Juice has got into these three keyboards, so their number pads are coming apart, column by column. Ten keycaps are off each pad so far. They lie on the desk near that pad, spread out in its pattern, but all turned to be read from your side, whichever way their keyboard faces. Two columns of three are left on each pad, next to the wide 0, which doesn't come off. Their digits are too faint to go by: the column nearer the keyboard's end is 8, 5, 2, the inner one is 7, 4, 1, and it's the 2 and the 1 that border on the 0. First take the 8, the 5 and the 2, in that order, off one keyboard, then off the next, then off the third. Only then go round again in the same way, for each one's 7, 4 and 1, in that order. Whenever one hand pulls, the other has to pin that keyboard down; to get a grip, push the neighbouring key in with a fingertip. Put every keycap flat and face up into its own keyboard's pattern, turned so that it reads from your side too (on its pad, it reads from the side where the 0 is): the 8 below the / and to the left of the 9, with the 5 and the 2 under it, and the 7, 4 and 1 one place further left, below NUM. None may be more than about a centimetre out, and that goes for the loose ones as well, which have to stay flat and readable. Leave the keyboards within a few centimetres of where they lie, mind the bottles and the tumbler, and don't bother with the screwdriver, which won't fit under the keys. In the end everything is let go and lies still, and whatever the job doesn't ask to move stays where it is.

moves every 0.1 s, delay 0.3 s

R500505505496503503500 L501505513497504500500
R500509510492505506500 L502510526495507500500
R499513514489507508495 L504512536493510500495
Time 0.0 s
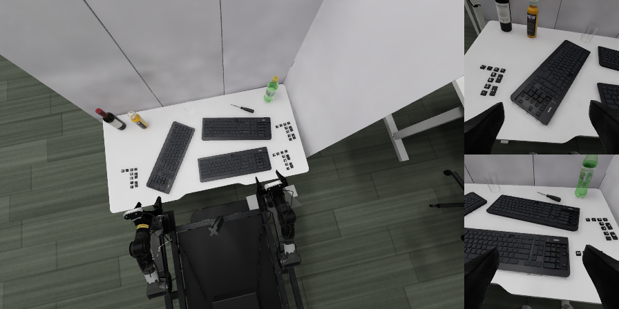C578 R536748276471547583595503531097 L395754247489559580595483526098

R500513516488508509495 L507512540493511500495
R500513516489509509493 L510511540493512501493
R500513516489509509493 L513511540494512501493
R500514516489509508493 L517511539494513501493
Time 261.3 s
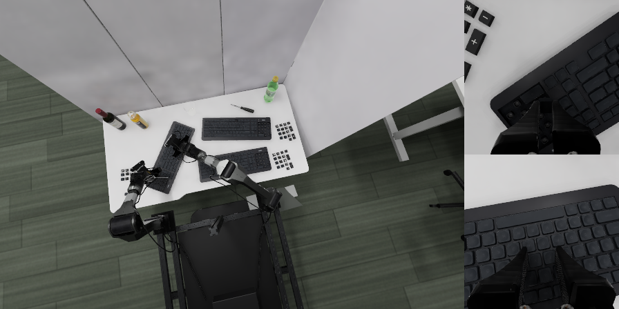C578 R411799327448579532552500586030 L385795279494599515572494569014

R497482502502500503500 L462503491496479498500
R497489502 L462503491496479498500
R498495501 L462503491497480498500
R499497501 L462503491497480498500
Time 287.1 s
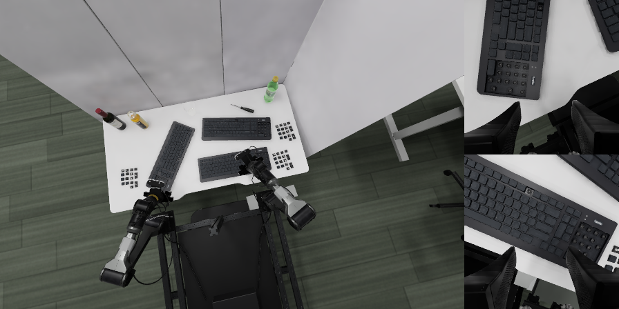C578 R514773292483596523583501556058 L406775258507595530598499481058

L500498500
L500498501
hold
hold
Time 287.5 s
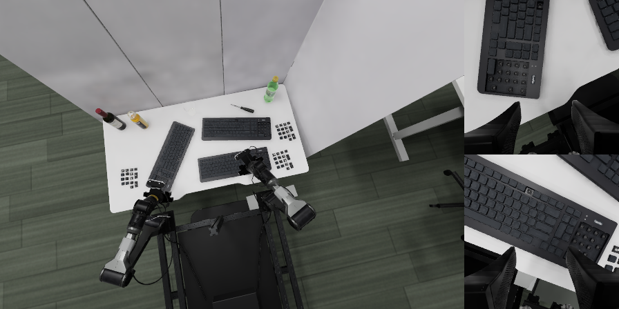C578 R514773292483596523583501556058 L406775258506595529598499481058

hold
hold
hold
hold
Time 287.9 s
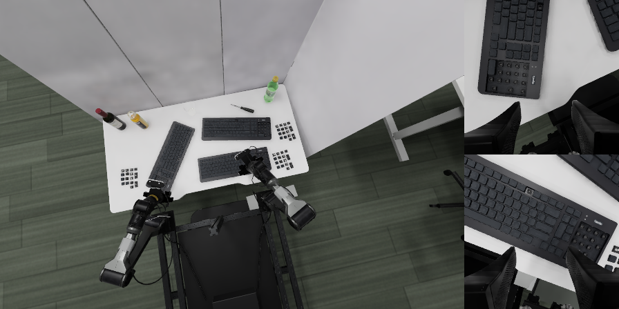C578 R514773292483596523583501556058 L406774258506595530598499481058

hold
hold
hold
hold
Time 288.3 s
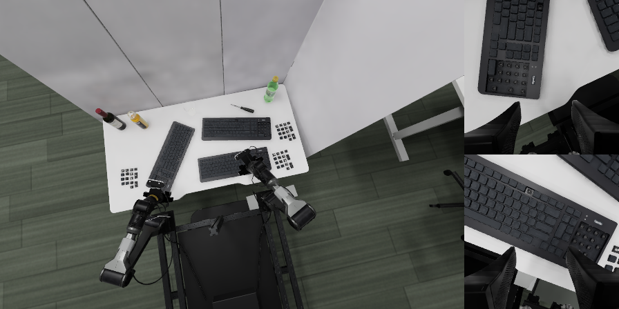C578 R514773292483596523583501556058 L406774258506595530598499481058

hold
hold
hold
hold
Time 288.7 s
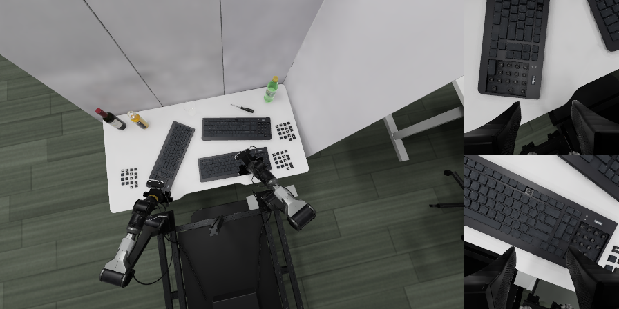C578 R514773292483596523583501556058 L406774258506595530598500480058

done
